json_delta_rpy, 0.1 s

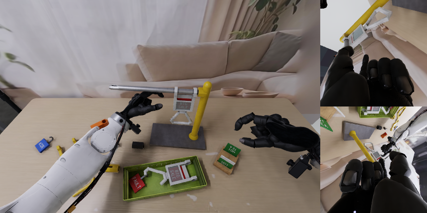R 395 -232 270, -1 97 -26, -100 -1 0, 25, tips -12 -134 200, 8 -165 202, -4 -123 119, -5 -129 104, 21 -117 96. L 568 -8 232, -9 -97 25, 100 -10 0, 39, tips -23 132 205, 0 176 196, -4 127 108, 4 136 94, 15 128 80. Camera 162 -9 622, 70 1 -72, 0 -100 -1

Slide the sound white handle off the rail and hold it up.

{"right": {"grip": 0.27}, "left": {"position": {"x": -0.2, "y": 0.8, "z": -0.9}, "grip": 0.40}}
